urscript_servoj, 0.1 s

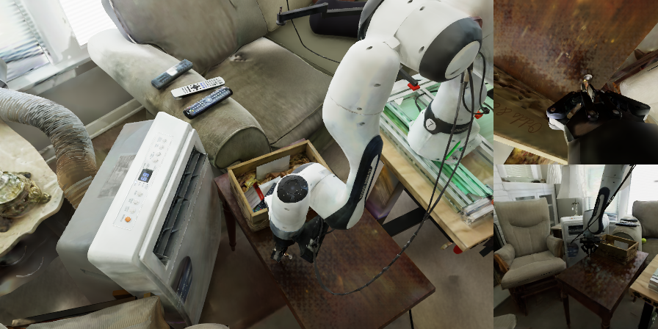R joints 3 50 3 -117 -11 167 67, 540 67 39, 0 0 -100, 77 64 0, 14. Camera 806 404 1023, -25 -55 -80, -91 42 0
servoj([0.0455, 0.8707, 0.0469, -2.0425, -0.1931, 2.9127, 1.1640])
rq_move(214)

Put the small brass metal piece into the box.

servoj([0.0339, 0.7260, 0.0639, -2.1434, -0.1901, 2.8650, 1.1656])
rq_move(255)
